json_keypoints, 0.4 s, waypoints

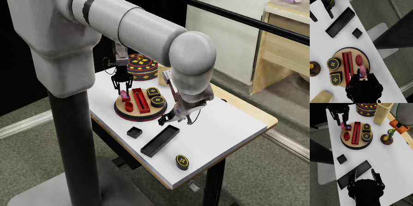R 266 -222 80, 20 58 -79, 95 -32 0, 60. L 238 43 88, -16 -30 -94, -88 47 0, 25. Camera -359 -932 783, 51 66 -55, 79 -61 0
{"right": {"points": [242.8, -292.1, 174.9, 228.6, -209.7, 80.0, 304.0, -235.2, 80.0]}, "left": {"points": [257.1, 78.4, 201.1, 218.0, 53.4, 88.2, 257.2, 32.3, 88.1]}}

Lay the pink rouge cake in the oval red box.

{"right": {"points": [215.3, -359.6, 161.5, 202.5, -273.3, 70.3, 276.9, -298.1, 70.1]}, "left": {"points": [256.8, 46.7, 180.9, 230.7, 13.3, 68.2, 249.0, 5.1, 68.2]}}
